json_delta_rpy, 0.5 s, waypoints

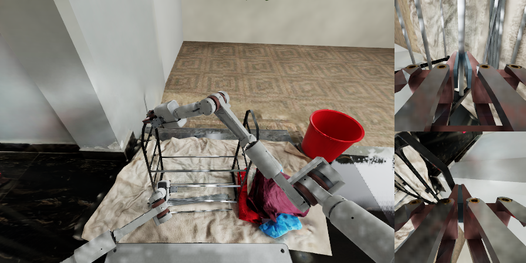R 661 202 561, 43 71 -55, 29 47 84, 0. L 588 149 176, 57 0 -82, -82 -1 -57, 8. Base. Camera 113 1 1051, 71 0 -71, 0 -100 0

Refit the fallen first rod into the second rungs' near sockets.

{"right": {"position": {"x": -0.3, "y": -0.7, "z": -3.8}, "rotation": {"roll": -1.4, "pitch": 0.4, "yaw": 0.1}}, "left": {"position": {"x": 0.2, "y": -0.1, "z": 1.5}, "rotation": {"roll": 0.0, "pitch": -0.1, "yaw": -0.1}, "grip": 0.25}}
